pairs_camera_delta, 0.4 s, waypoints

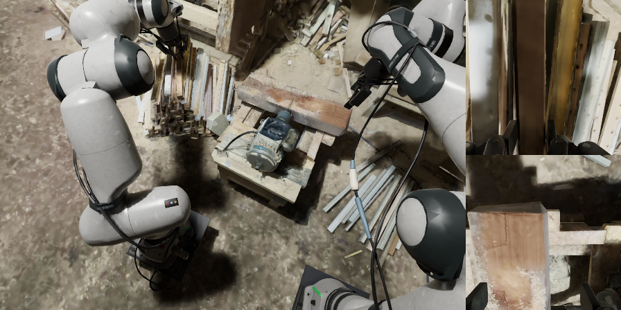R 387 -188 812, -21 42 88, -46 75 -47, 89. L -238 -433 1072, 13 40 91, 99 -14 -8, 33. Camera 1093, 0 -32 -95

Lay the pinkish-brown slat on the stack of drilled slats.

R: position x=+0 y=+0 z=+0 rotation rx=+0.1 ry=+0.1 rz=+0.0 grip=+1 | L: position x=-4 y=-9 z=-62 rotation rx=+0.1 ry=+0.1 rz=-0.2 grip=+11
